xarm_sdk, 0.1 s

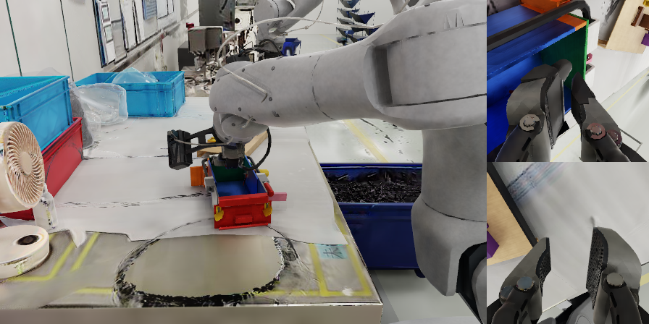R 368 -459 99, 13 -9 -99, -67 -74 -2, 28. L 467 -29 80, 13 -74 -67, 12 -66 75, 0. Camera 447 791 400, -2 -93 -38, -100 2 0
right.set_servo_cartesian([367.8, -458.7, 98.7, -178.8, -9.2, -42.6])
right.set_gripper_position(200)
left.set_servo_cartesian([466.9, -29.4, 79.9, 131.7, 0.1, 9.9])
left.set_gripper_position(0)

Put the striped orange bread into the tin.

right.set_servo_cartesian([362.8, -496.9, 103.9, -178.3, -7.5, -49.6])
right.set_gripper_position(480)
left.set_servo_cartesian([466.8, -29.5, 79.9, 131.7, 0.1, 9.9])
